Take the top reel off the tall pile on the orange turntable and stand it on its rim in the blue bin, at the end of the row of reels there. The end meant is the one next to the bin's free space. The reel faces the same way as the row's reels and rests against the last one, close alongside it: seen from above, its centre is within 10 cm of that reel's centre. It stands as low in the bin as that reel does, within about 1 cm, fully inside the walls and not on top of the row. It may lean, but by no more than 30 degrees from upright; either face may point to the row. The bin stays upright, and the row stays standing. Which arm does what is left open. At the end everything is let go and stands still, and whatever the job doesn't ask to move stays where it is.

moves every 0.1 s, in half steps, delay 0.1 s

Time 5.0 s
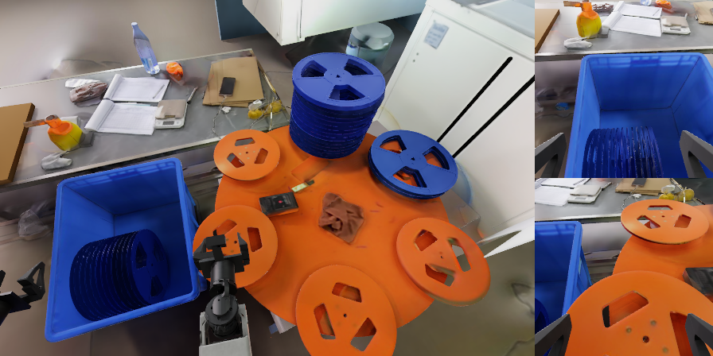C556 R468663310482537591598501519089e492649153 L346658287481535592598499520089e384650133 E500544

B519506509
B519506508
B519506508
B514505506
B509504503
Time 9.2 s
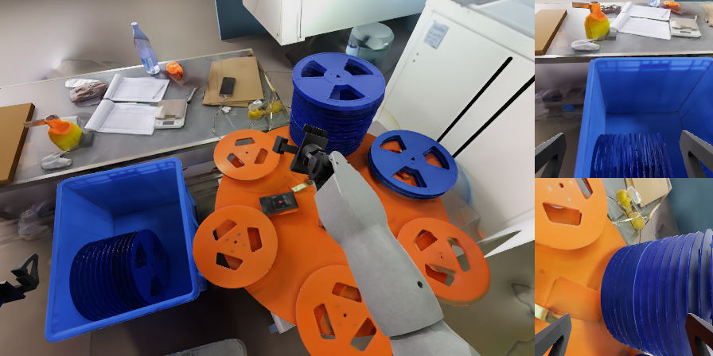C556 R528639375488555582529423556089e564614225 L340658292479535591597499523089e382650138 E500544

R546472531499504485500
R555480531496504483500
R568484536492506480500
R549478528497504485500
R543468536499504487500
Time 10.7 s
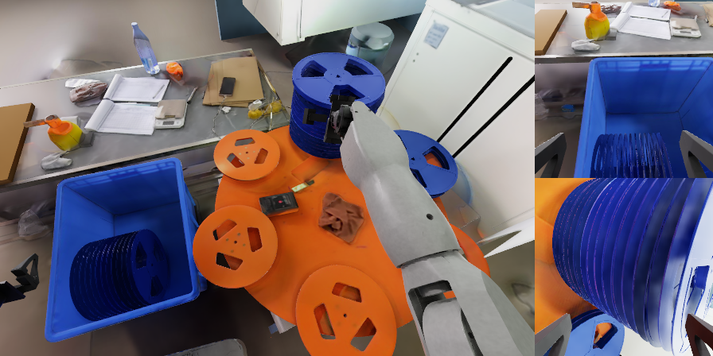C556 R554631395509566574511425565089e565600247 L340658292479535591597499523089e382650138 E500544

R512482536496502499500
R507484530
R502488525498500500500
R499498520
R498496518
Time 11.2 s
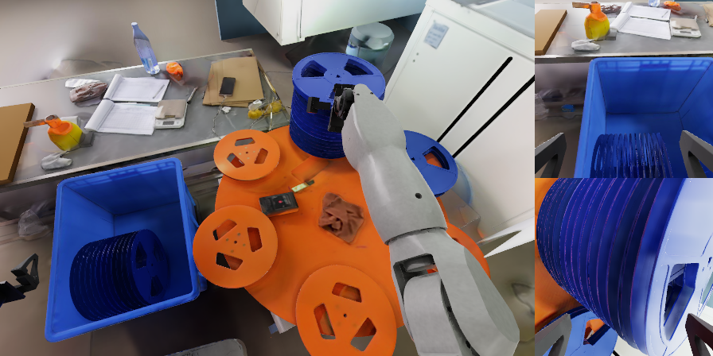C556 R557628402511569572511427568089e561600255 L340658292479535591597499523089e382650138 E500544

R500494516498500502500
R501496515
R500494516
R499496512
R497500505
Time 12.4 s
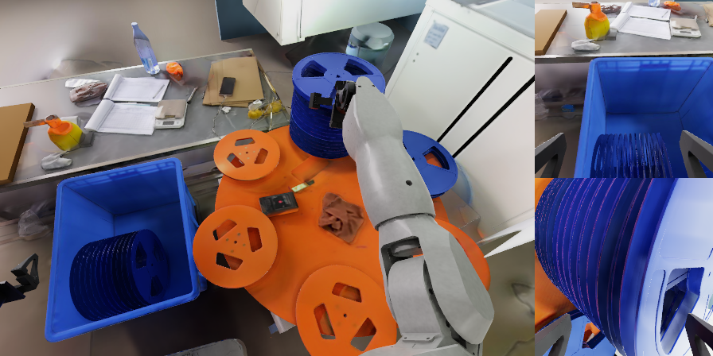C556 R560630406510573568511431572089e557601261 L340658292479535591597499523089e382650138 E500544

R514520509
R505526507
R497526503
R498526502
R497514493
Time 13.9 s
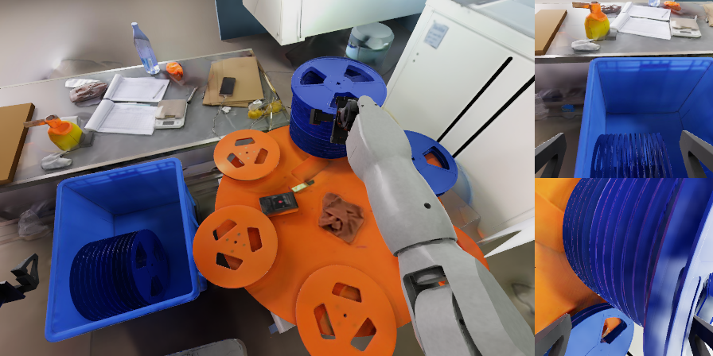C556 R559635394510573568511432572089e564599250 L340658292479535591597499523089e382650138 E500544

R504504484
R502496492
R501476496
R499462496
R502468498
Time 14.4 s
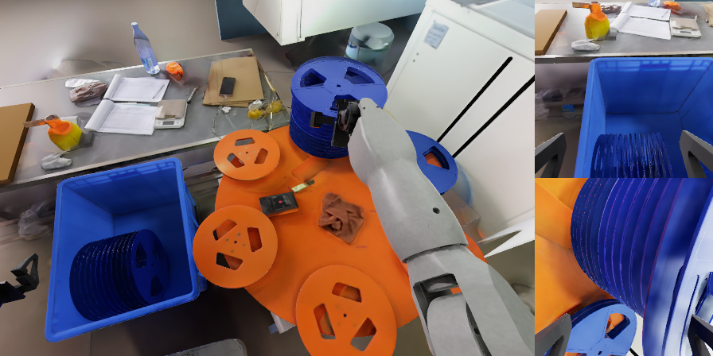C556 R559634391510574566511433574089e567597247 L340658292479535591597499523089e382650138 E500544

R506480501
R502496500
hold
hold
R499500504515500499500
R498502510530500496500
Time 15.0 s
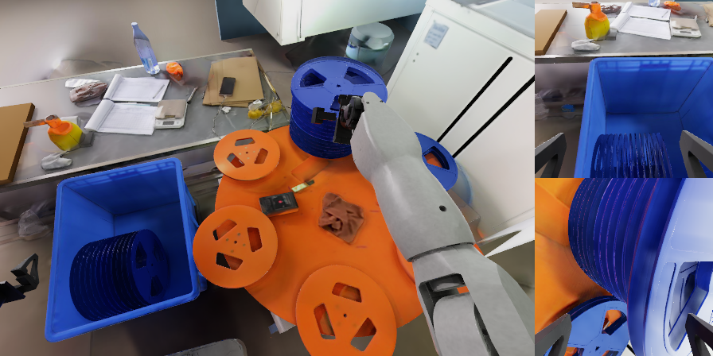C556 R560630392510572568511431572089e568596246 L340658292479535591597499523089e382650138 E500544

R495516503532500495492
R490532498528500494492
R487528501530500496489
R488518506531500497493
R492508506532500495489
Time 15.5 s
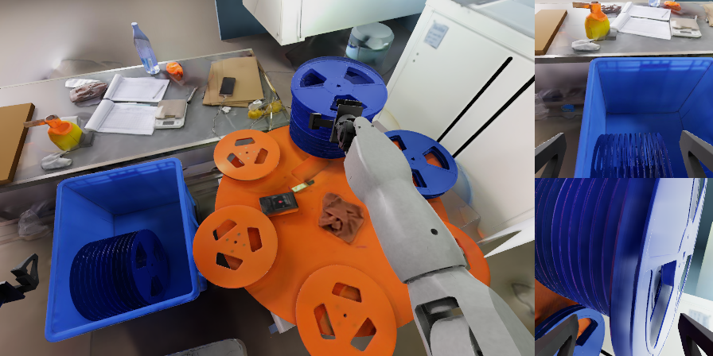C556 R559629395513548587508412547076e567603240 L340658292479535591597499523089e382650138 E500544

R490506506532500495493
R492504506534500495487
R492504506533500497491
R497506505531500497485
R499504506531500497490
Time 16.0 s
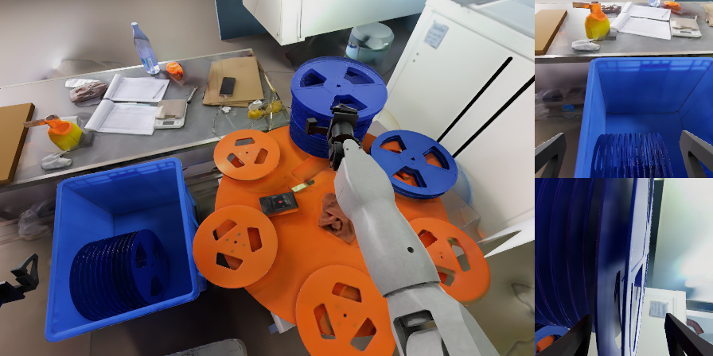C556 R557627398515517597503401517055e562613237 L340658292479535591597499523089e382650138 E500544

R501502506525500498490
R501504504519500498500
R499498504510500500460
R500498502504500501460
R500498500500500500473
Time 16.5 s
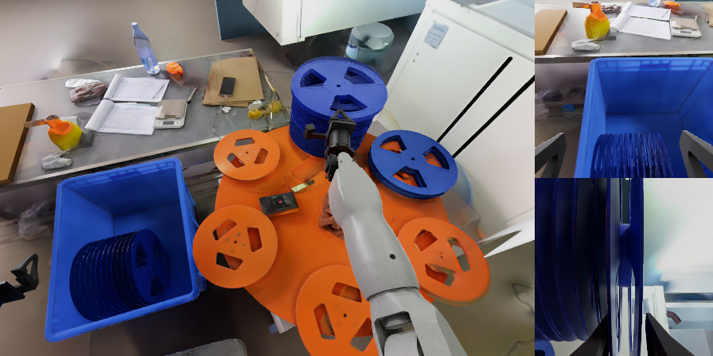C556 R557628398516500599501400500022e557620236 L340658292479535591597499523089e382650138 E500544

R500498500500500500484
R500498500500500500483
R500498500500500500483
R500488500
R500480500
R496462501
R493450503
R487438503
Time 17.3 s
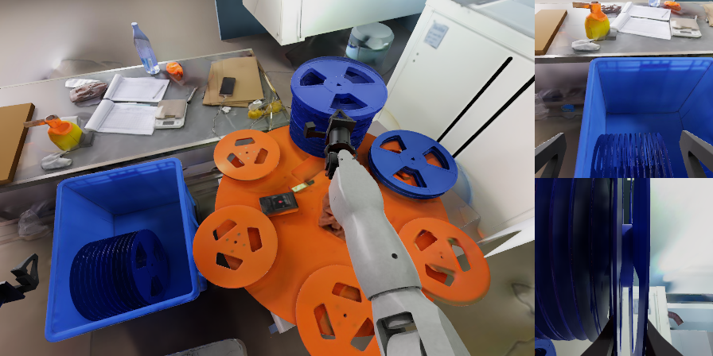C556 R557626398516503599502400503017e557619236 L340658292479535591597499523089e382650138 E500544

R483428504507498497490
R491442504507498497490
R499462504507500497490
R503478503
R502482502
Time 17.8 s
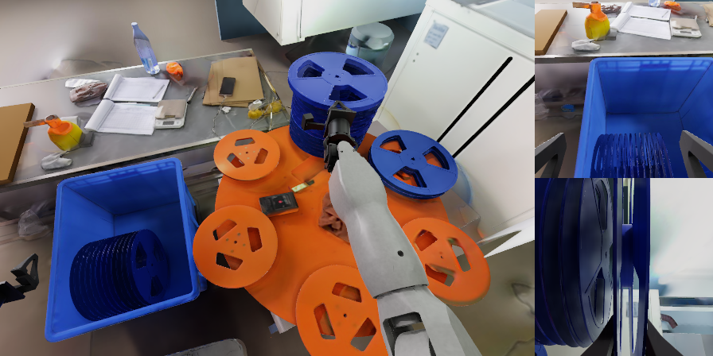C556 R554619398515503599501400503017e559616237 L340658292479535591597499523089e382650138 E500544

R502482502
R502480502
R502482502
R502486500
R500492500
R498496500
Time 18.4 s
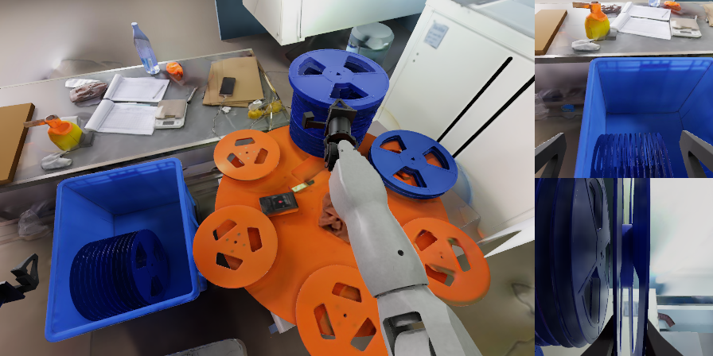C556 R555617399515501599501400501017e559616237 L340658292479535591597499523089e382650138 E500544

hold
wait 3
R480500489498498498490
R458498478497496493490
R438502467496494489490
R434506465494492488490
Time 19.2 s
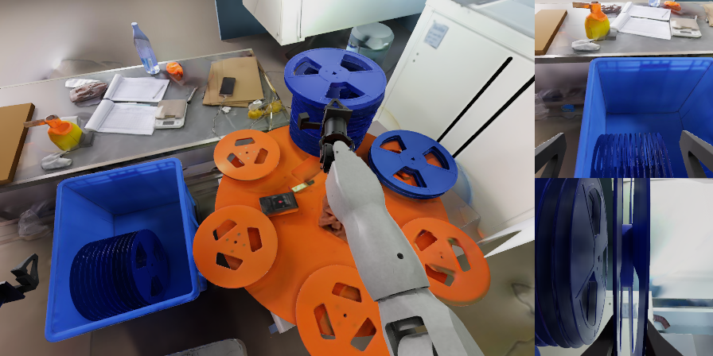C556 R549615396514500599498400501017e560615235 L340658292479535591597499523089e382650138 E500544

R432510464494492488490
R456508476496496491490
R456508476496496491490
R449508470494496488490
R434508465495492485490
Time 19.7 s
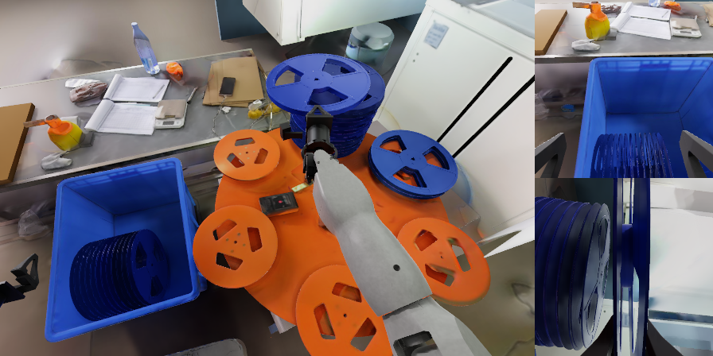C556 R536616389510503599489401504017e564613231 L340658292479535591597499523089e382650138 E500544

R452508475496494491490
R458510476496496491490
R451508470495496487490
R432510464495492485490
R454506475496494489490
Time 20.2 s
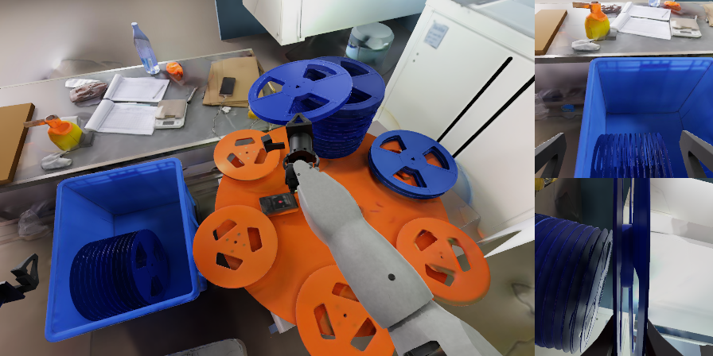C556 R521618382505505600478403506017e566609230 L340658292479535591597499523089e382650138 E500544

R460508477496494489490
R453510473495494485490
R436512465495492485490
R454506477496494491490
R459500480498496489490
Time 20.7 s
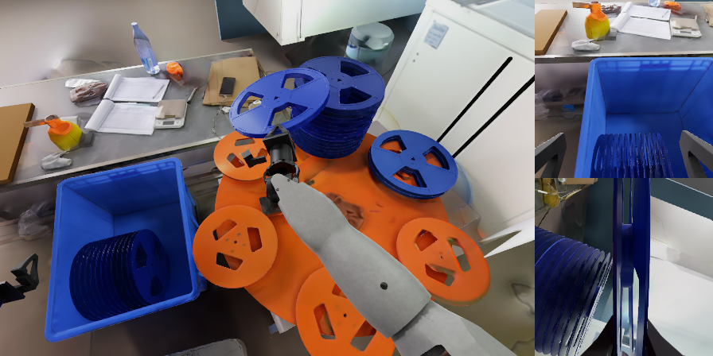C556 R507621374498509600466406508017e569606230 L340658292479535591597499523089e382650138 E500544

R452500475497496485490
R436504467497492485490e495504505
R455500480498494489490e492514500
R459504480498496491490
R449514474494496488490
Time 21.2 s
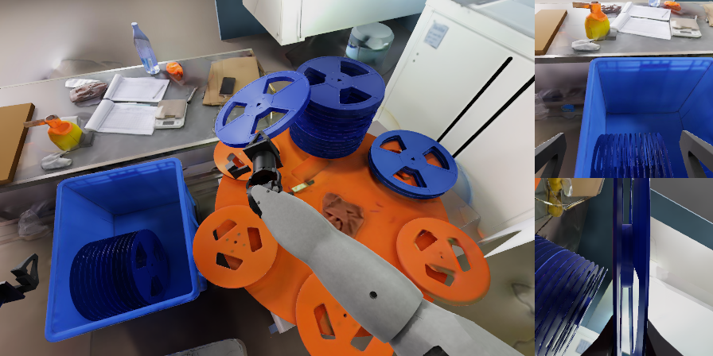C556 R496622368495512599455411508017e569605232 L340658292479535591597499523089e382650138 E500544

R432510466495492485490
R453502479498494491490
R458494484500496492490e485522503
R450502476499496485490e481528504
R430512466495492487490
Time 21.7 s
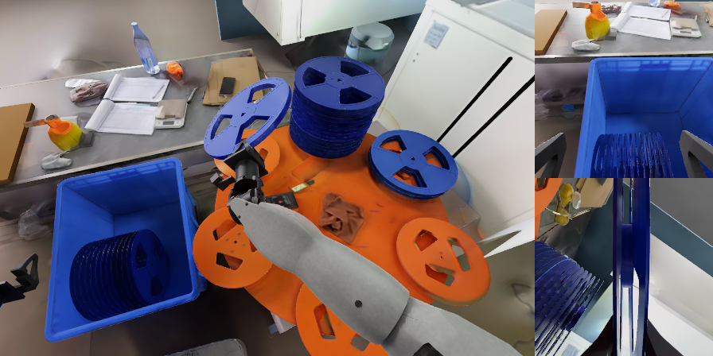C556 R484624362492516598444418509017e567607234 L340658292479535591597499523089e382650138 E500544

R446510475495492493490
R455506480498494491490
R452502479499496485490
R435510469495492485490
R450504478497494493490
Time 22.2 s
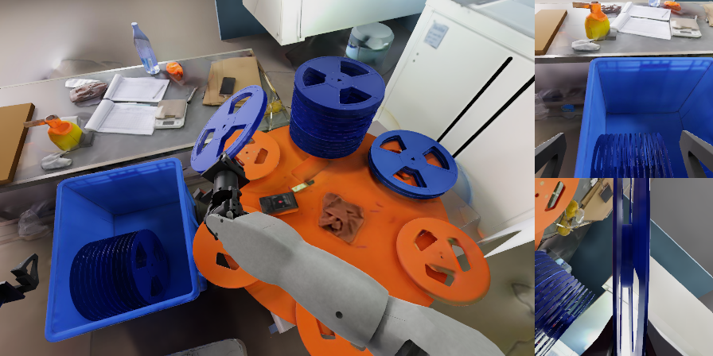C556 R470629354488522597433426508017e563611236 L340658292479535591597499523089e382650138 E500544

R453502481498496491490e476528507
R446508475497496487490
R432512466495492487490
R446506475497494493490
R453506479498496491490
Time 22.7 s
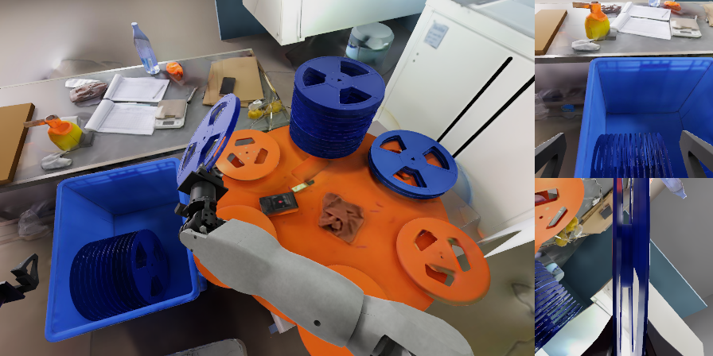C556 R456632347484527595425434506017e557617239 L340658292479535591597499523089e382650138 E500544

R448506478497494485490
R433512468495492485490
R448504478497494493490
R450504478497496493490
R446510475497496487490
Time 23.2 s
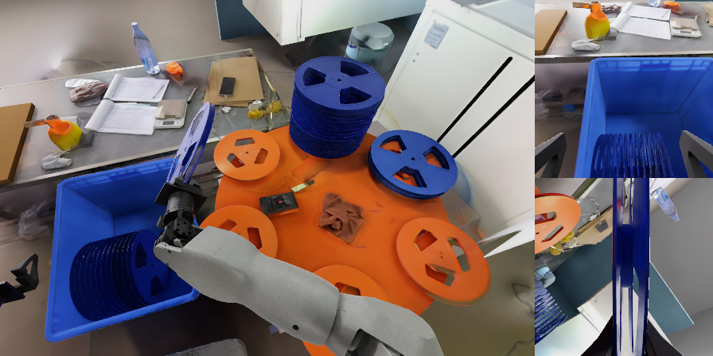C556 R444634341482532593418443504017e550623242 L340658292479535591597499523089e382650138 E500544

R435512469495492485490
R446504477496494491490
R452502479498496491490e457532507
R444506475499496487490e451536507
R432516464493494484490
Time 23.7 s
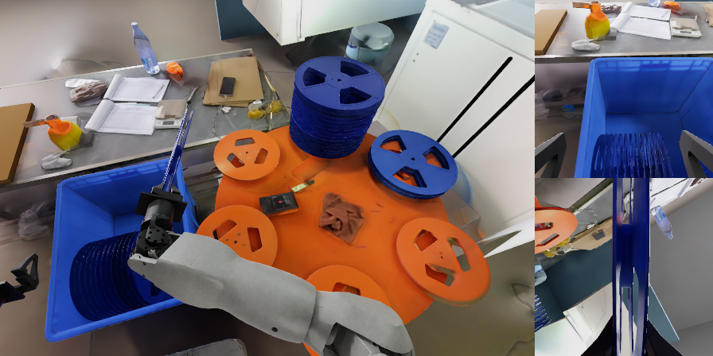C556 R432637335482537591411454501017e542629245 L340658292479535591597499523089e382650138 E500544

R445512473494494490490
R451506481496494491490
R451510481497496485490
R437518471494494482490
R444508475496494491490
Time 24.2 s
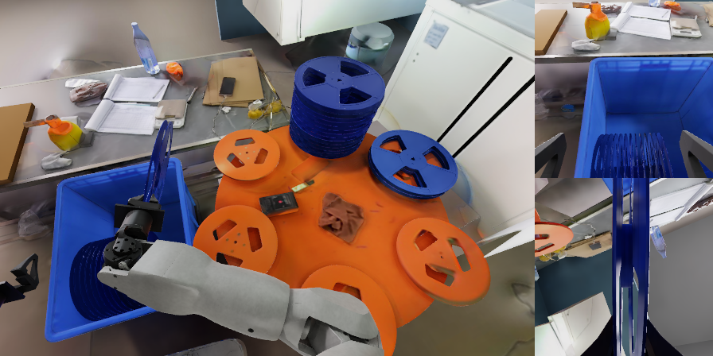C556 R419641328481544588406466497017e532635248 L340658292478535591597499523089e382650138 E500544

R448512478494494490490
R451524483491494484490
R441534478488492479490
R453518483492494490490e450522503
R456522486490496490490e450520503
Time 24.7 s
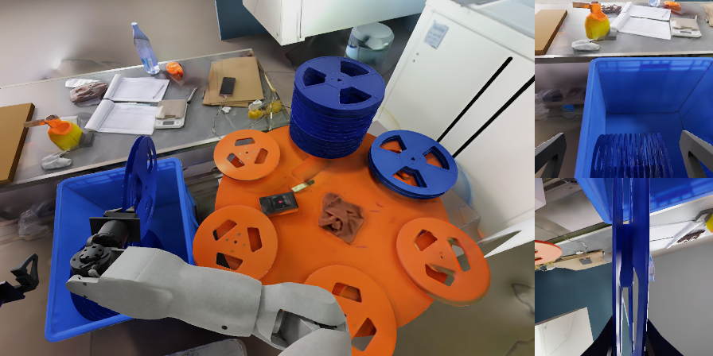C556 R406647322480553583403477491017e520640252 L340658292478535591597499523089e382650138 E500544

R458542488484494482490
R461546489482494481490
R461546493481494483490
R466552498478494481490
R477544503483496484490
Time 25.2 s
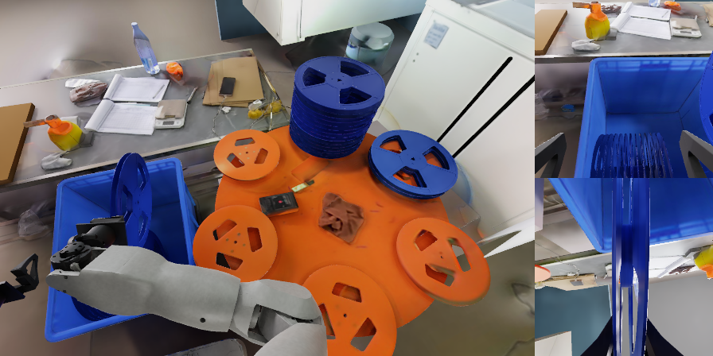C556 R396658319482567572402488487017e509643254 L340658292478535591597499523089e382650138 E500544

R481546504483496486490
R479556503477494483490
R483548504481496485490
R482544506483496484490
R480554506478494481490
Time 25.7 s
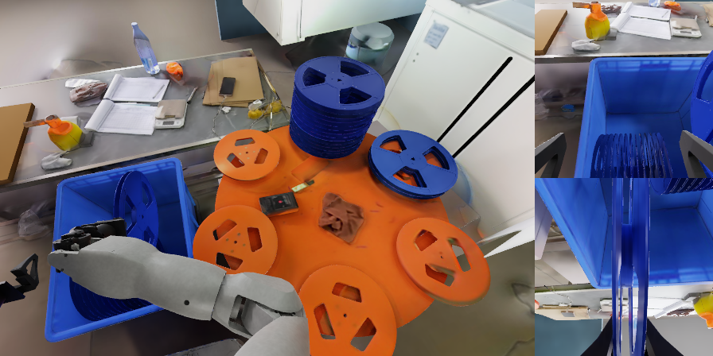C556 R392671320488581558402498482017e501644257 L340658292478535591597499523089e382650138 E500544

R480550506481496485490e452506503
R483550504484498488490
R484560500483496486490
R482576496479496483490
R488546499488498489490
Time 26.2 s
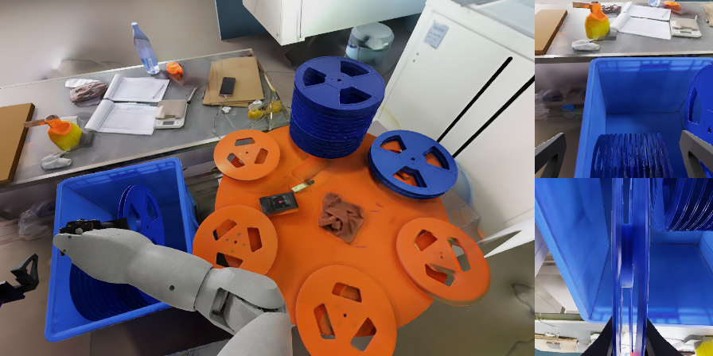C556 R388685322495590543403505478017e492644259 L340658292478535591597499523089e382650138 E500544

R484542496491498494490
R486556499490498491490
R488574497486498489490
R492552492490498491490e477494511
R490550491493498494490e481494510
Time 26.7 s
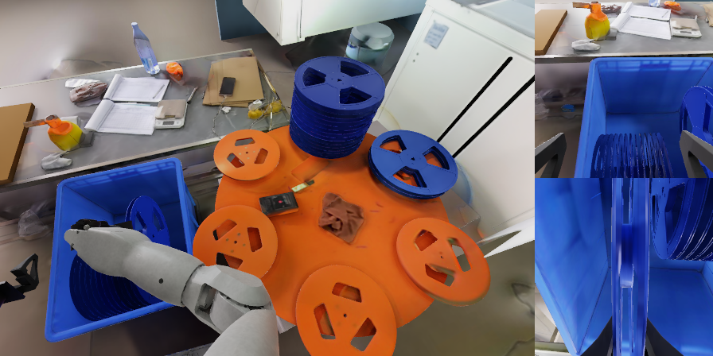C556 R386700322500594533403509476017e485645259 L340658292478535591597499523089e382650138 E500544

R490556500495500495490
R495568505494502492490
R497550495495500493490
R494550490495500495490
R490560491495500497490
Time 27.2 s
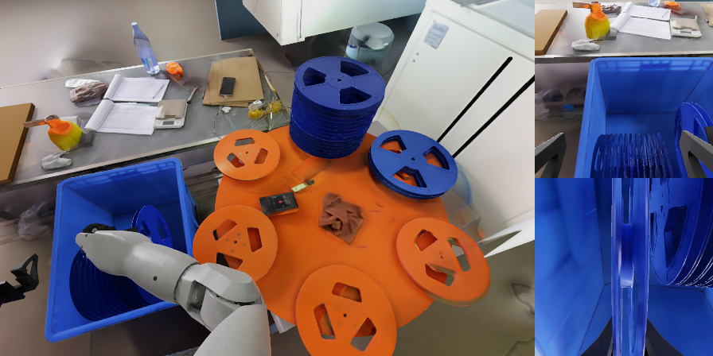C556 R384714322502596528404509475017e480644260 L340658292478535591597499523089e382650138 E500544

R492570492493500494490
R497552493495500493490
R495540493497502495490
R491534496
R493534494497500495490e475494509
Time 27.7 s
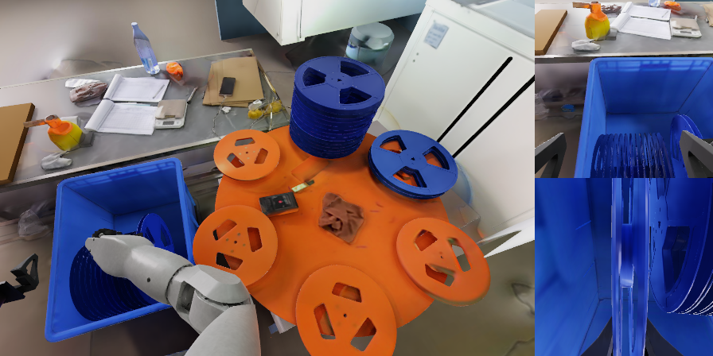C556 R383727321502597523404509475017e474645260 L340658292478535591597499523089e382650138 E500544

R495530493497500495490e479492510
R497520497
R496514501
R497514497499500496490
R497514495
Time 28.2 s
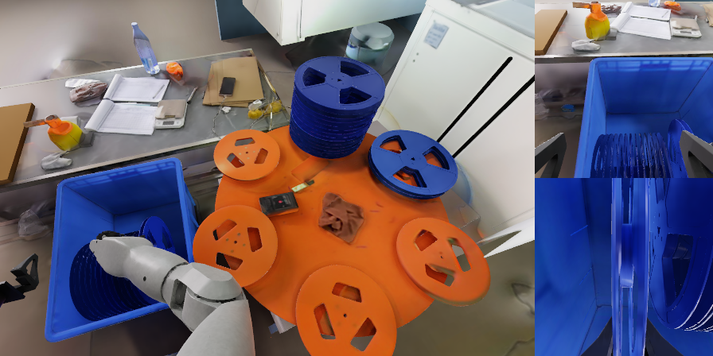C556 R383733321503598522404509475017e471644261 L340658292478535591597499523089e382650138 E500544

R495514493
R495514493
R497510493
R497504495
R497500495
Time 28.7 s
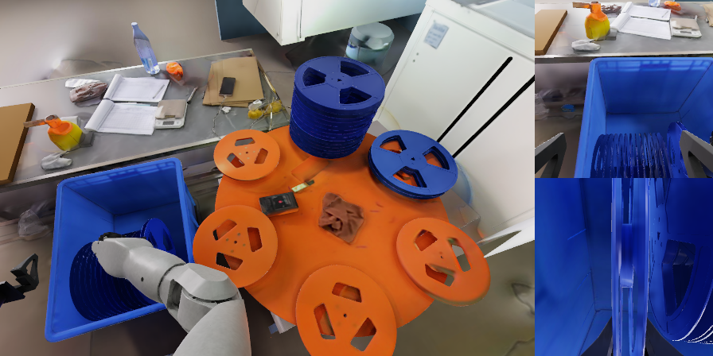C556 R382737321503598521404509475017e469644260 L340658292478535591597499523089e382650138 E500544

R497498497
hold
R499500496
R499500496
hold
hold
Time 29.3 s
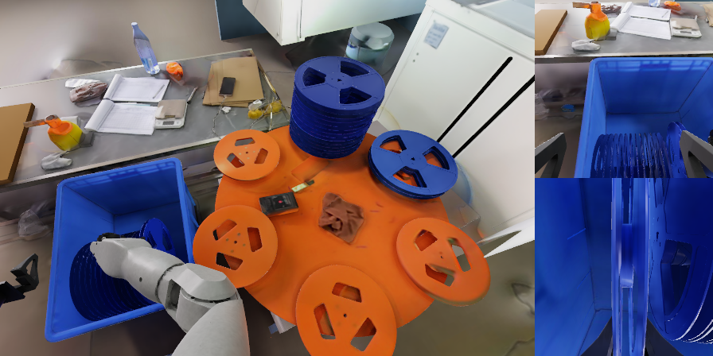C556 R382736321504598521404509475017e468644260 L340658292478535591597499523089e382650138 E500544

hold
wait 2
R497506497498500500490
R495510495
R493508494
R493508496
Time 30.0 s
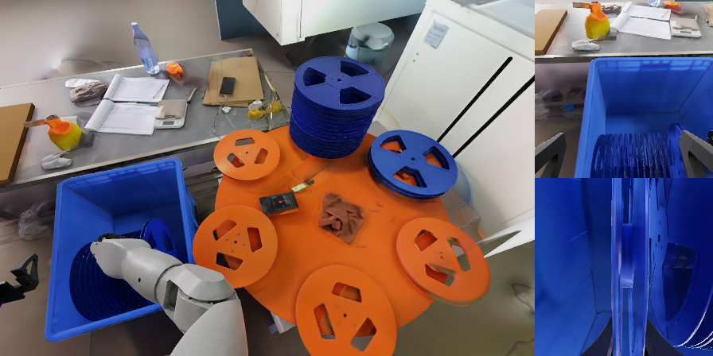C556 R382738320505598521404510475017e467644260 L340658292478535591597499523089e382650138 E500544

R493510496
R495508497
R493508496
R493510494500500498490
R493506496
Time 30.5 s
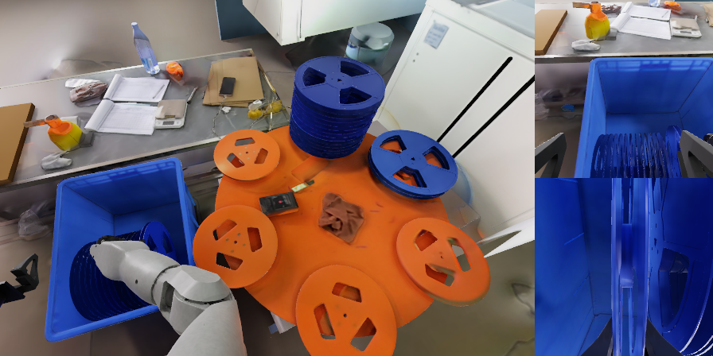C556 R381740319505598520404510475017e465644259 L340658292478535591597499523089e382650138 E500544

R491506496
R491510496
R494508499
R496508499
R495508497
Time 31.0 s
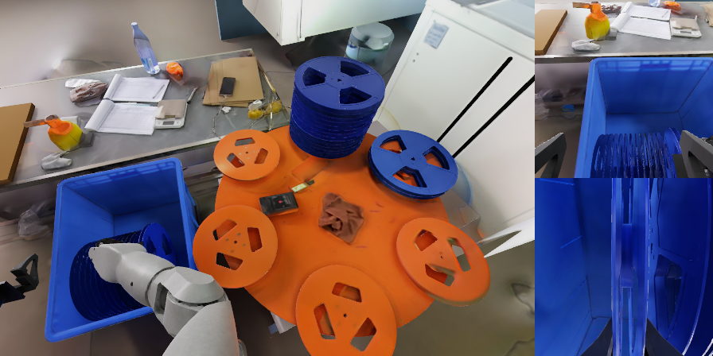C556 R379742318506598520404511475017e462644259 L340658292478535591597499523089e382650138 E500544

R495508497
R493508496
R493510496
R495508497
R496508499
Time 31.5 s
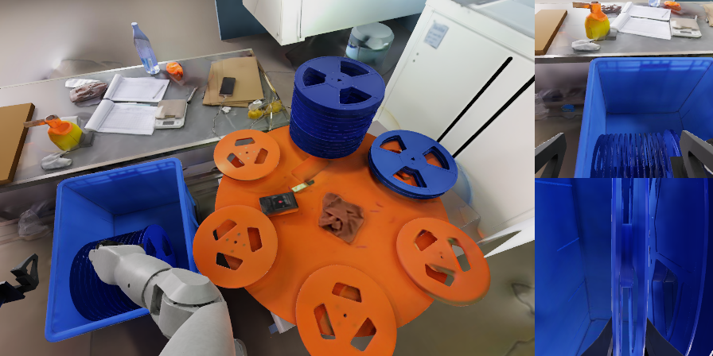C556 R378745317506598520404511475017e460644258 L340658292478535591597499523089e382650138 E500544

R498512500
R498512500
R498512500
R500512502
R497510503
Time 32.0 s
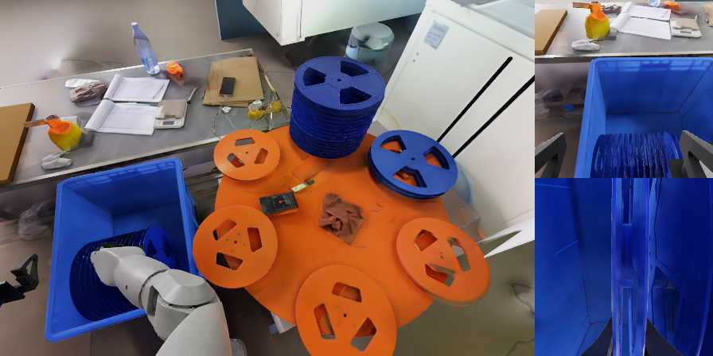C556 R378748316506598520404511475017e458644257 L340658292478535591597499523089e382650138 E500544

R500500500
R500500500500500500490
hold
R504504499
R504502501500500500514
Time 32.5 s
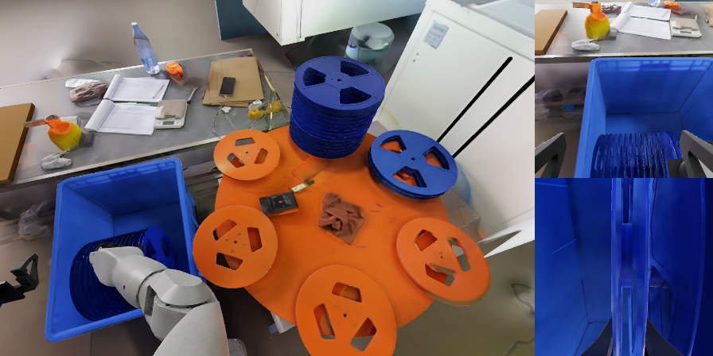C556 R377748317506598521404511475017e457643257 L340658292478535591597499523089e382650138 E500544

R504502501500500500510
R504502499500500500508
hold
hold
hold
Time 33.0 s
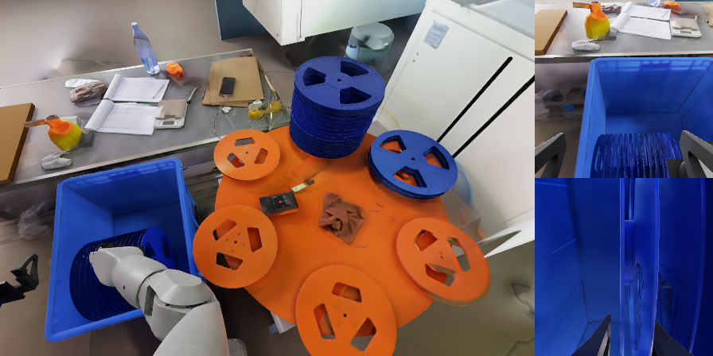C556 R377748317506598521404511475026e457643257 L340658292478535591597499523089e382650138 E500544

R497490495
R494478492
R490468490
R490466490
R493458486
R496450483
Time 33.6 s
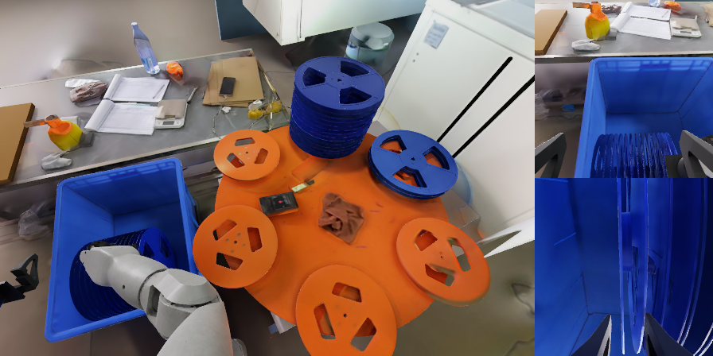C556 R374740316506597522404512475026e460644258 L340658292478535591597499523089e382650138 E500544

R507436487498500500511
R518426492498500500511
R527414498500500500519
R533406499500498500514
R533402499500498502520
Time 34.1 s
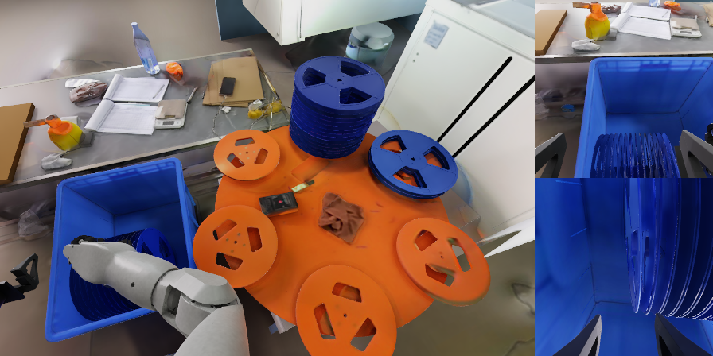C556 R376721314507597522404512475045e469645259 L340658292478535591597499523089e382650138 E500544

R533402501500500502514
R534402504500500500519e551484528
R532402505500498500513e549478536
R534398512502498500518
R534392520502500500512
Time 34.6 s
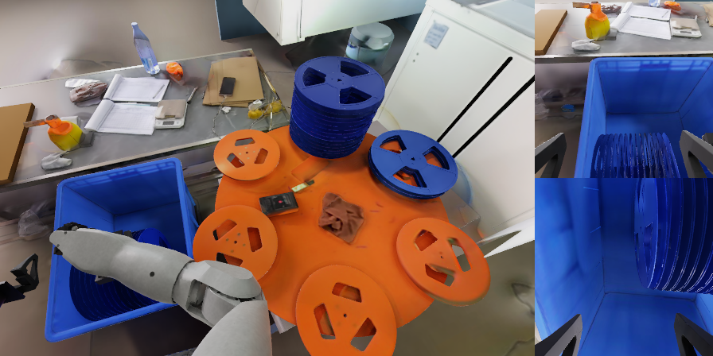C556 R384697312506598520404512474075e482642263 L340658292478535591597499523089e382650138 E500544

R526416514502500500512e538464548
R517440506502498500507e535458553
R514466511
R511482517
R503498505
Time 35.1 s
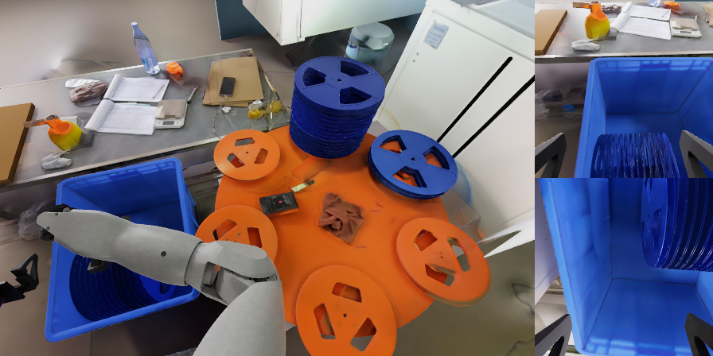C556 R388679315506597522404511474089e488636272 L340658292478535591597499523089e382650138 E500544

R501506496
R501504496
R502504498
hold
hold
